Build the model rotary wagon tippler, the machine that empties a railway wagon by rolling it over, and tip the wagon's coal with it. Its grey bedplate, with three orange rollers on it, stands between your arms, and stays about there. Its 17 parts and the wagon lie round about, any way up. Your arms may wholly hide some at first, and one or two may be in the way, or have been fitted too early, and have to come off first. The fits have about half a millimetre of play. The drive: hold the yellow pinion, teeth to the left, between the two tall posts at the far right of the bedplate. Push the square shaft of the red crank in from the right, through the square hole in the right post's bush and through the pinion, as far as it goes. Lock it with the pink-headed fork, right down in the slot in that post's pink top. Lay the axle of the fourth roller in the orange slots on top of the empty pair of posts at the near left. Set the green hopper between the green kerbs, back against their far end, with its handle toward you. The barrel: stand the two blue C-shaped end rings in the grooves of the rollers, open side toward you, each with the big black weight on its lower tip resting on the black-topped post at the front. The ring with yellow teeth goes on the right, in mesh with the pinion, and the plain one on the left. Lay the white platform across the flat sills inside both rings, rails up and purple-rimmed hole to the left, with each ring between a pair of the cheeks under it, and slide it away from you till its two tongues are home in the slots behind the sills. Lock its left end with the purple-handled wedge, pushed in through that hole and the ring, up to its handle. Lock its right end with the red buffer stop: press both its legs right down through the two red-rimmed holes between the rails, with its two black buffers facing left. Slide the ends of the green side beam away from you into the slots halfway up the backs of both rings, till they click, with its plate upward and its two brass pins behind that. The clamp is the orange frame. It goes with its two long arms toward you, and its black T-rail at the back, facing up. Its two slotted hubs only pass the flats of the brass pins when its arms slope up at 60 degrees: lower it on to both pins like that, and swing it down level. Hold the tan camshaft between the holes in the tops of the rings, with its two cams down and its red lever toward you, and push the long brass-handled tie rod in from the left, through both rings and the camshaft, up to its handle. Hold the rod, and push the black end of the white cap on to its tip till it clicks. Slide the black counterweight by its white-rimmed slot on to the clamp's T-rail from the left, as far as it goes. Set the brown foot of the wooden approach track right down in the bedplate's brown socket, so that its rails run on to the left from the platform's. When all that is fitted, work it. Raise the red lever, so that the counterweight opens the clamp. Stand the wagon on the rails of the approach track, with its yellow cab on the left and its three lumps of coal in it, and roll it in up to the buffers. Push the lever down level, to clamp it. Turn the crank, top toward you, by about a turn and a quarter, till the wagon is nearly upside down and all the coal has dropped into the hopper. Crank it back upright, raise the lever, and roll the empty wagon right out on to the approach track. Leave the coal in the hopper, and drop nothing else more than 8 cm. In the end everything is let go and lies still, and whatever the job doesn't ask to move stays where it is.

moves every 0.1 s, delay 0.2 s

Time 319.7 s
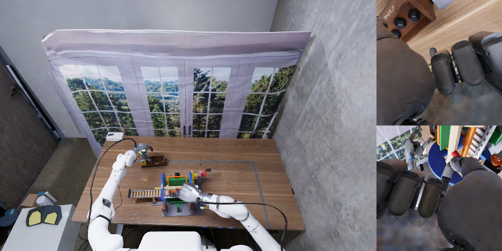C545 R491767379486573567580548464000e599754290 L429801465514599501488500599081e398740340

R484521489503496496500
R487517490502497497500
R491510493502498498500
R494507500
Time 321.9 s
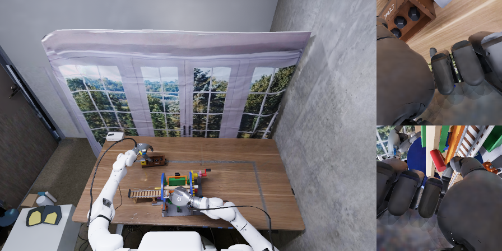C545 R482781383488568572586543473000e593759295 L429800466514599501488500599081e398740340

R500492500
R500490499
R500488500
R500488501
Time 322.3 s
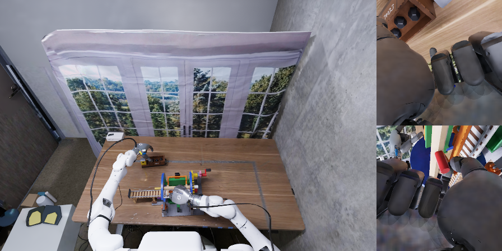C545 R482779383488569571586543473000e592759297 L429800466514599501488500599081e398740340

R500488502
R499488503
R499489504
R499489505
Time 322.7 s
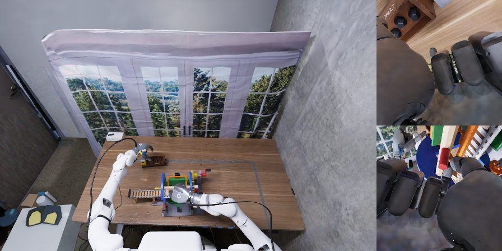C545 R482775384488569571586543473000e592759299 L429800466514599501488500599081e398740340

R500490507
R500492508
R501493509
R500496505
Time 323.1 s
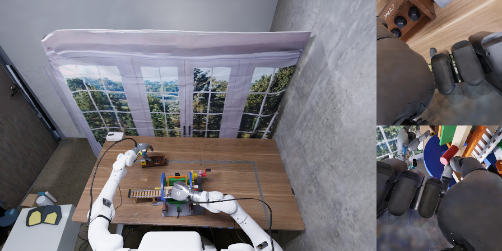C545 R482771386487569572586543474000e592758302 L429800466514599501488500599081e398740340

R500499502
hold
hold
R500498494 L500511501500499501500
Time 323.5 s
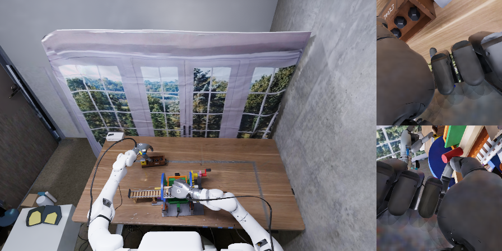C545 R482769388487568572586544474000e592758304 L429800466514599501488500599081e398740340

R500495490 L500520501
R500494489 L500522499499499500500
R501494490 L499519499
R501494491 L500515500
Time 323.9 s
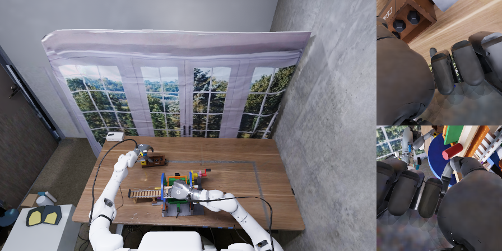C545 R482768385487569572586543474000e592758303 L429804466513599502487500599081e400740341

R501495492 L501512500
R501496493 L500510499
R501498496 L500506500
R500499498 L500506500
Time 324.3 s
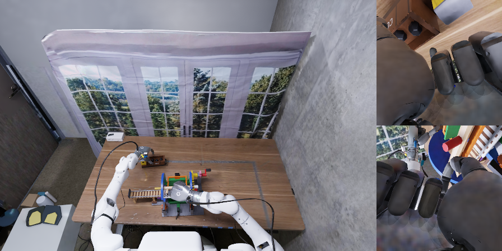C545 R482766382487569572586543474000e593758302 L430810466513599501487501599081e402741342

L501507500
L501508499
L501508499
L500505500499500500460
